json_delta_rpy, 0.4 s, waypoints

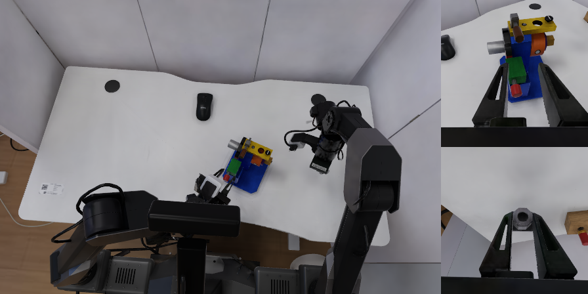R 344 -326 116, -11 -17 -98, 91 -42 -3, 22. L 268 -41 167, 83 -49 -27, -51 -86 0, 33. Camera 40 -35 947, 37 2 -93, 9 -100 1

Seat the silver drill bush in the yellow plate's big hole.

{"right": {"position": {"x": 8.8, "y": 69.9, "z": 58.2}, "rotation": {"roll": 24.6, "pitch": -11.0, "yaw": -1.3}, "grip": 0.12}, "left": {"position": {"x": 0.1, "y": 0.1, "z": 0.1}}}
